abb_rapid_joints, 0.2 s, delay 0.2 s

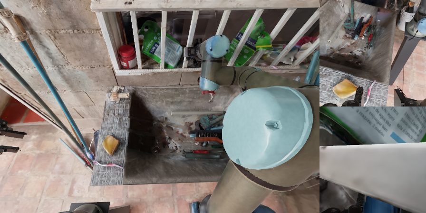R joints 86 -68 104 -171 -86 86, 746 -201 225, 72 3 -69, 69 3 72, 36. L joints 122 -110 107 -62 -129 296, 230 401 362, 4 -71 -71, -97 -20 15, 41. Camera 83 14 773, 52 -3 -85, -3 -100 1
T_ROB_R: MoveAbsJ [85.9,-68.2,103.6,-171.3,-85.7,86.1], vmax, fine, tool0;
T_ROB_R: g_MoveTo 35.6;
T_ROB_L: MoveAbsJ [121.5,-109.9,106.9,-62.5,-128.7,295.8], vmax, fine, tool0;
T_ROB_L: g_MoveTo 40.6;

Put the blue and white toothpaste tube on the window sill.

T_ROB_R: MoveAbsJ [85.7,-68.3,103.7,-171.4,-85.3,85.7], vmax, fine, tool0;
T_ROB_R: g_MoveTo 48.8;
T_ROB_L: g_MoveTo 40.2;
